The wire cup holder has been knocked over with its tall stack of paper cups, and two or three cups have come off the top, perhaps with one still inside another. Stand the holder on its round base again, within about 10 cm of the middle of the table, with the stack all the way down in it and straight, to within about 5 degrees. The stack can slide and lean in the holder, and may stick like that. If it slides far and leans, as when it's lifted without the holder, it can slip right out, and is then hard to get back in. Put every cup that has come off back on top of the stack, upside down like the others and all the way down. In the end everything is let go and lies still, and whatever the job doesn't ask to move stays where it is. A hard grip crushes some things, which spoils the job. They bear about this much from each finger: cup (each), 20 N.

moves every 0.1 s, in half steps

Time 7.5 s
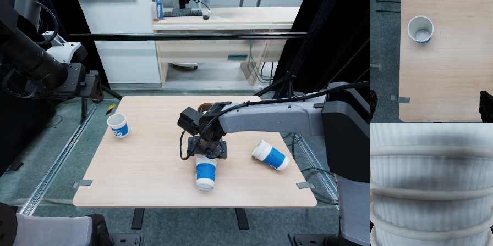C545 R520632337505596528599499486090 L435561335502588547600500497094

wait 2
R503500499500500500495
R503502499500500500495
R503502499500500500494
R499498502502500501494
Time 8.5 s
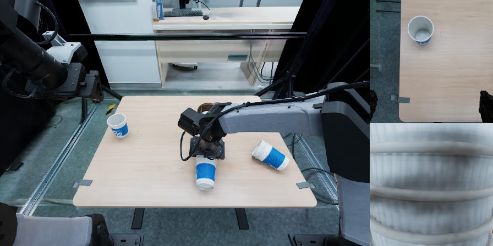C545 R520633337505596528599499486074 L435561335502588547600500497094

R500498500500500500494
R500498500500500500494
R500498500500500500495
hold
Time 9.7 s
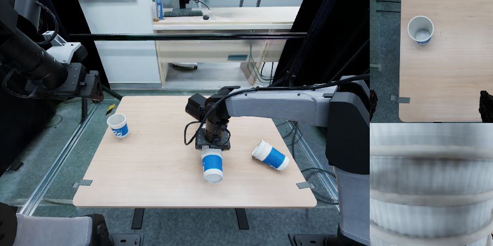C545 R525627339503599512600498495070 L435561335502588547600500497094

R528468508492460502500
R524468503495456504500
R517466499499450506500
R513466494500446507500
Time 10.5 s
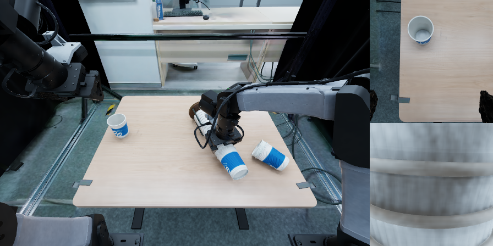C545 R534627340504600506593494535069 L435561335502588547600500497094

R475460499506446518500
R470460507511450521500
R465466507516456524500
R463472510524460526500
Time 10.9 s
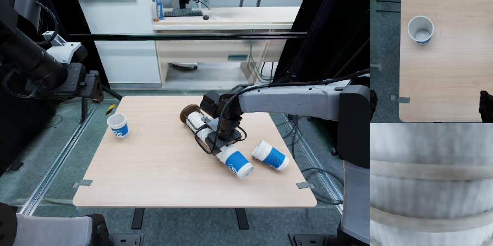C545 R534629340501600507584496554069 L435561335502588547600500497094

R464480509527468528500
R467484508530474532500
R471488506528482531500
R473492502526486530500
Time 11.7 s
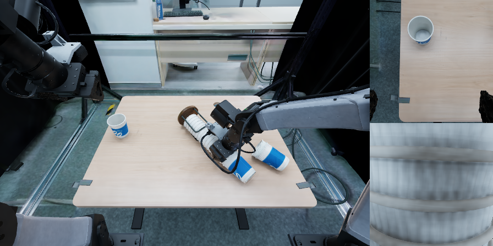C545 R534633339487597522579497562069 L435561335502588547600500497094

R486494492500494507500
R486494492500494507500
R486494492500494507500
R486494492500494507500
R486494492499494506500
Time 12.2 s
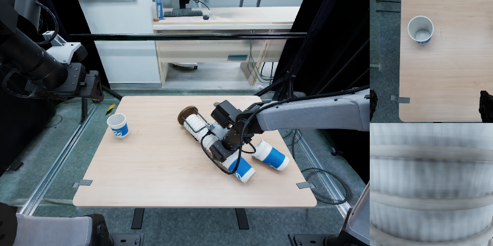C545 R534633339486596522578497562069 L435561335502588547600500497094

R486494492499494506500
R486494492499496506500
R488494493499496506500
R490494494
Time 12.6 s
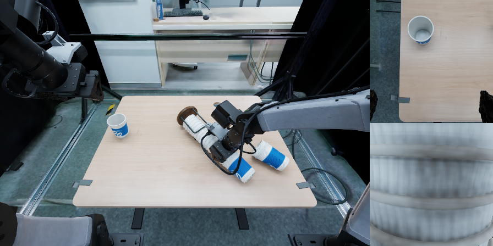C545 R534633338484596522577498563069 L435561335502588547600500497094

R491494495
R493494496
R497494498
R500496500
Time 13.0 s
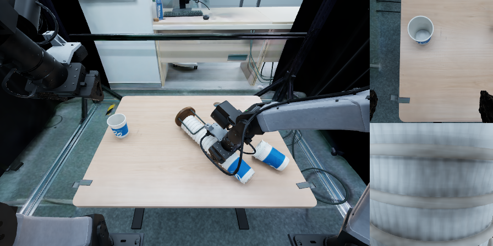C545 R532633337482596520576501564069 L435561335502588547600500497094

R502494504
R504496505
R503496507
R503496507
R503496507
R503496507
R503496507
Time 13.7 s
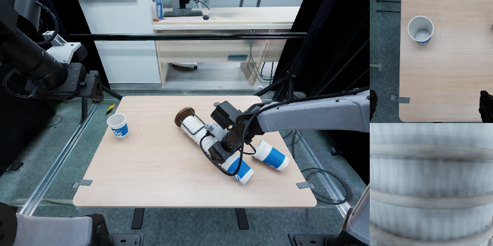C545 R532633337482596520576501565069 L435561335502588547600500497094

R503496507502502497525 L518508502497516505500
R503496507502502497525 L537516501494532510500
R510478492497502498515 L572532504488560519500
R515460479491502499500 L597546506484580526500
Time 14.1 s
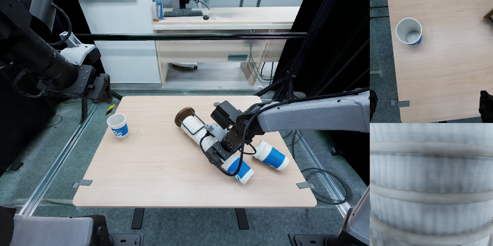C545 R533632336482596519576501565093 L443563336507589545597504478094

R539422486491514511500 L613558506482598533500
R559396499490526520500 L619560505483606539500
R593392513490544524500 L619560505488610542500
R620406515487556520500 L619560505493612545500
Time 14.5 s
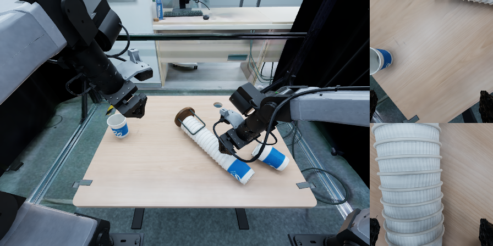C545 R542614337475594524583509554093 L465572337513594531569514429094

R635436505485564512500 L618558507498614548500
R642458494484566507500 L618558511503614549500
R650478484483568501500 L620554515507612549500
R656492479483568497500 L621548518514610546500
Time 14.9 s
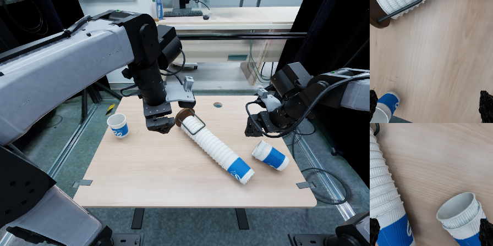C545 R565603340479592532596514524093 L487583336507597521512520403094

R659504473485568493500 L625538522520608543500
R659508471487566490500 L626536524525606543500
R662514470489564487500 L626536521527598540500
R662514470493562484500 L625540518530590539500
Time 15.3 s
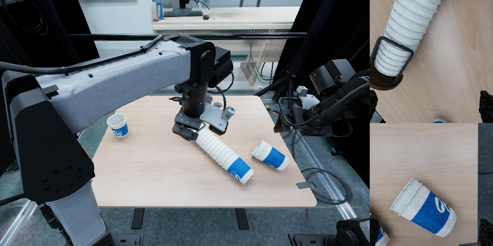C545 R589600338491593536599513490093 L509592336501596527455525414094

R662516470496556483500 L608534515527574533500
R662516470500552481500 L594528515524562529500
R659514471505542480500 L568518516521542520500
R656512476509532477500 L547512512517530515500
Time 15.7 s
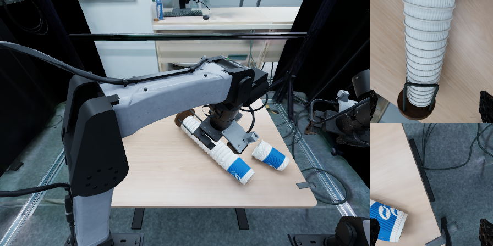C545 R614601333508592538592508462093 L524598335500593536428525435094

R638508481512522477500 L523502512512516512500
R621506487512516477500 L512496512509508508500
R590506492509508482500 L504494512506504506500
R570506493507506485500 L500498507504504505500
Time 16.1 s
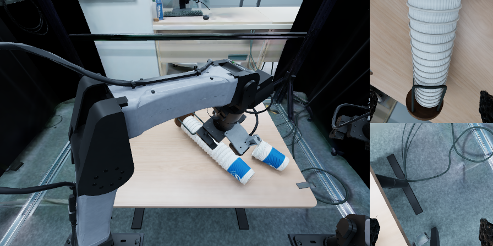C545 R631601329520589541587503451093 L526599336500592538425525439094

R544506501505502489500 L500498507504502505500
R526508504502498492500 L499498506
R515506507 L500498504
R513508506
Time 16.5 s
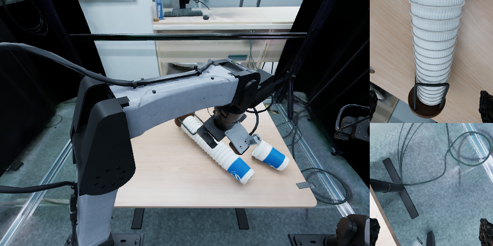C545 R634601328522588542587501451093 L526598337499592540425526439094

R514508504
R514508504
R512508503
R508506502
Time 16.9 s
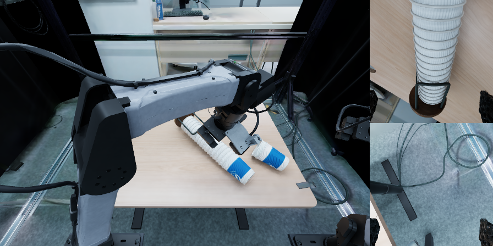C545 R635601329523587543587500451093 L526598337499591541424526440094

R503506502
R502506501
R500508500
R500508500
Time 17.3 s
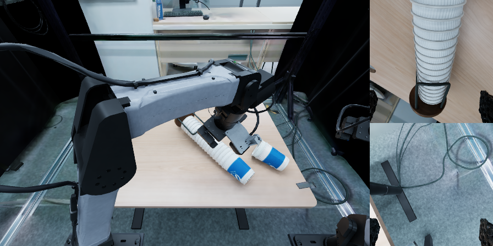C545 R635601329524587543588500452093 L526598337499591541424526440094

R500506500
R498504499
hold
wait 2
L517516496488508488495
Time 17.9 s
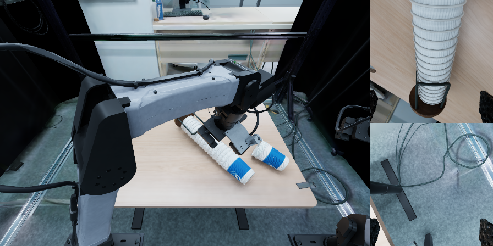C545 R635602329523587543588500452093 L526598337499591540424526440093

L535532493480514476495
L535556493469518470500
L528576496463518468500
L520576503463514468500
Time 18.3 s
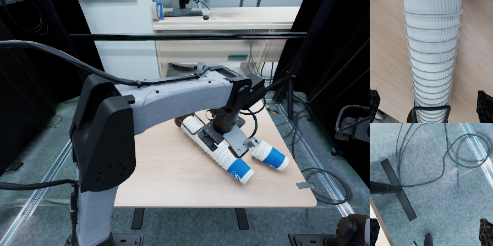C545 R635602329523588542588500452093 L528606336508596528423524441090

L523566505466514467500
L525562506476510474500
L522562506484506481500
L521560504491504485500
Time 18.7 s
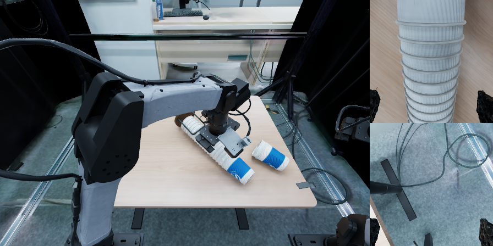C545 R635602329523588542588500452093 L529614337517597517423524441090

L518556504493504489500
L516552505495502490500
L515550507496502491500
L513548506496500491500
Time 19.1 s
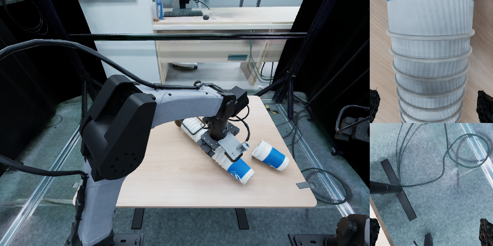C545 R635602329523588542588500452093 L531621338518597516423524441090

L513546506495500492500
L511546505495500492500
L510546504495500492500
L507544500494500494500
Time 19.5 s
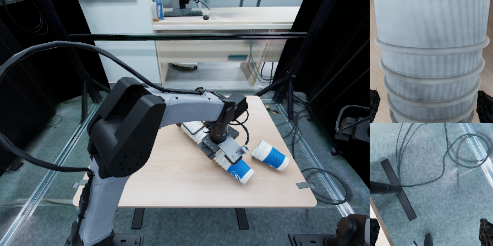C545 R635602329523588542588500452093 L532626339518597516423524441090

L506540499494500494500
L504532498494500494500
L502524497494500494500
L500518496494500494500
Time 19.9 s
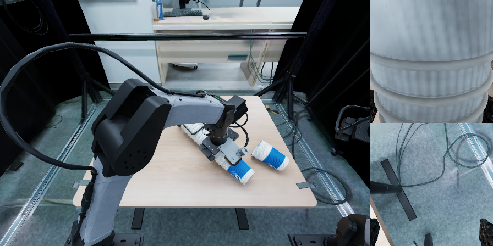C545 R635602329523588542588500452093 L533629339518597516423524441090

L500516496494500494500
L500516496494500494500
L500516496494500494500
L499514497496500495500
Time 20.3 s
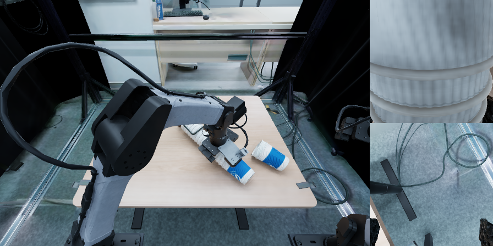C545 R635602329523588542587500452093 L533630338519597514423524441090

L500508500
hold
hold
hold
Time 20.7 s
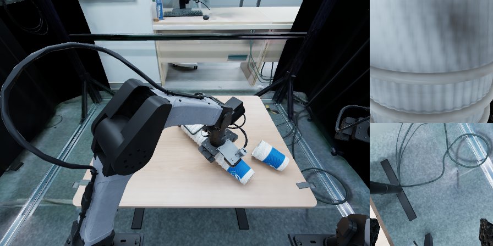C545 R635602329523588542587500451093 L533631339521597514423525441090

hold
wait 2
L498502499499500502495
L500506500499500502495
L500506500499500502494
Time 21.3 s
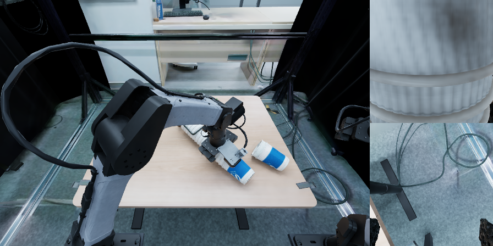C545 R635602329523588542587500451093 L533631338521597514423525441085

L499504502499500502494
L499500502500500500494
L499498502500500500494
L502498501500500500494
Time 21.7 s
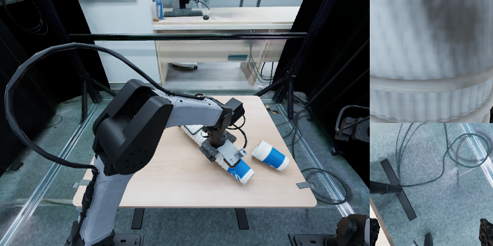C545 R635602329523588542587500451093 L533632338520597513423524441076

L502498501500500500494
L500498500500500500494
L500498500500500500494
L500498500500500500494
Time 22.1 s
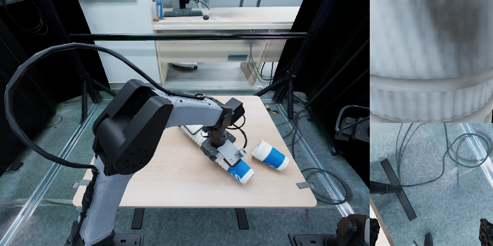C545 R635602329523588542587500451093 L533632339521597513423524441070

hold
L497486489488500497500
L493472477475500492500
L500440488466492484507
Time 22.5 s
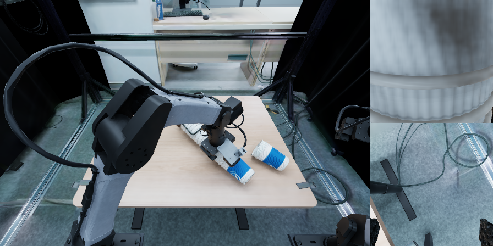C545 R635602329523588542587500451093 L533630338523597509423524440069

L507412497460484478500
L517396518458474472500
L526392530461468469500
L530398542463460468500
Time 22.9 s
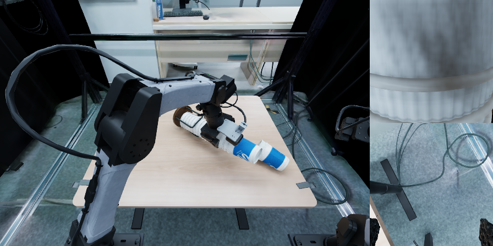C545 R635602329523588542587500451093 L536617345536593497435523428069

L531404549462454467500
L532408562465448462500
L532406574468444460500
L527404587474442454500
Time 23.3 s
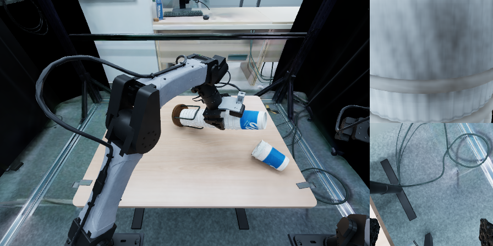C545 R635602329523588542587500451093 L539605358553585497459522411069

L524398599479438450500
L512402599483438447500
L506402605490438444500
L497406597496440446500
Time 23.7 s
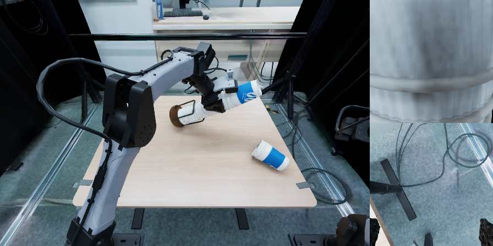C545 R635602329523588542587500451093 L538598374567573509493519402069

L488406584499444448500
L476398570505446449500
L471390562507446450500
L467390555511448451500
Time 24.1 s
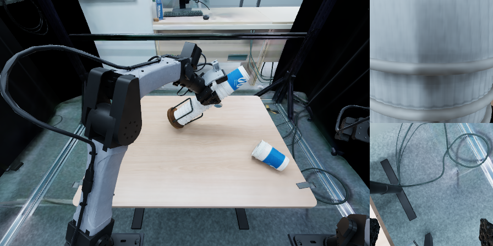C545 R635602329523588542587500451093 L532595384574562526522515404069

L465390554513448452500
L460390546518448452500
L457390544520446451500
L449390537525444452500
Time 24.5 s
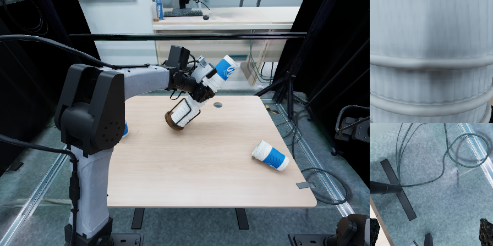C545 R635602329523588542587500451093 L524591389574550545546512412069

L447388533528444451500
L440388524532442452500
L436386520535440451500
L433384510539438451500
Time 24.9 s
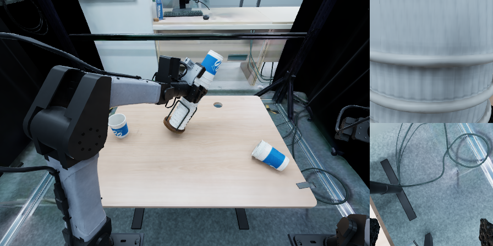C545 R635602329523588542587500451093 L515589390565537566568509428069

L427384504544436452500
L427390493544434454500
L426394483548432457500
L436396470548432459500
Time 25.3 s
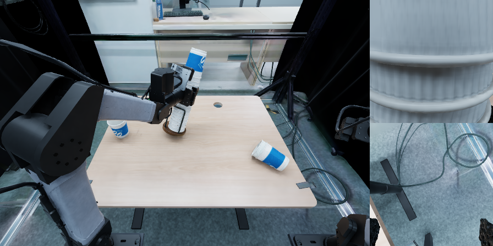C545 R635602329523588542587500451093 L505587388547521586587507451069

L439402462549432462500
L446410455547438465500
L450416448544442466500
L458424446539454470500
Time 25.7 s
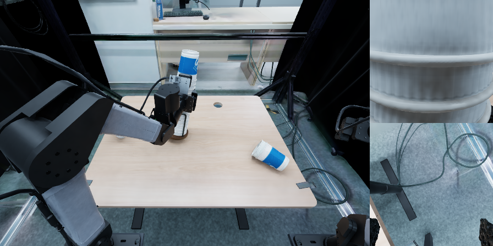C545 R635602329523588542587500451093 L501586382525506597597508475069

L467434447534464472500
L468440457528476477500
L470448465521484480500
L475448475519490484500
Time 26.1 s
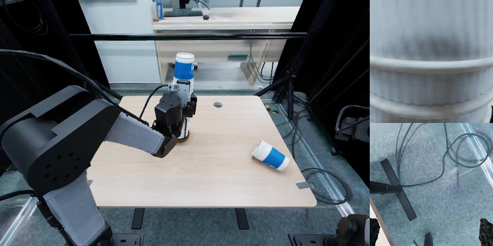C545 R635602329523588542587500451093 L498586377516499599599505484069

L479448480517492484500
L482448484516492486500
L483448485516492486500
L484446488515492488500
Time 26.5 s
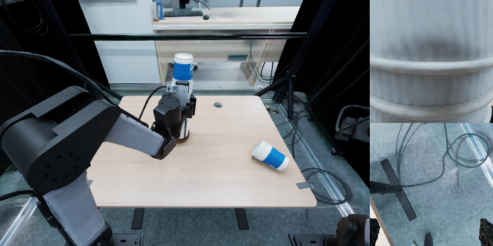C545 R635602329523588542587500451093 L498586376515498599599504485069

L484446488515492488500
L487448490515494488500
L494448491515496488500
L499450494515498488500
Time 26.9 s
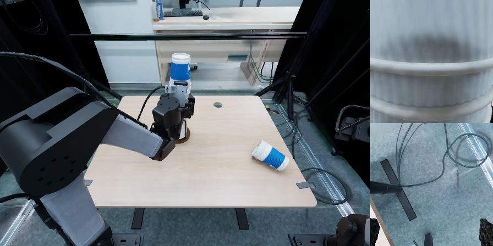C545 R635602329523588542587500451093 L496584375512497599599504488069

L500454496513500489500
L501462498511502490500
L503472499509502494500
L503482499506502494500
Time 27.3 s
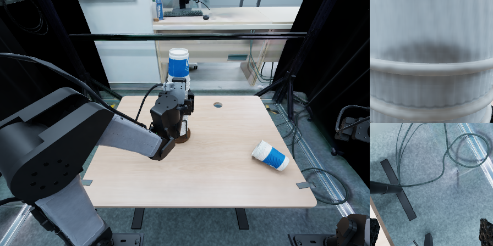C545 R635602329523588542587500451093 L495580374511493599599501489069

L504490500
L503498502
L503502502
L503504502
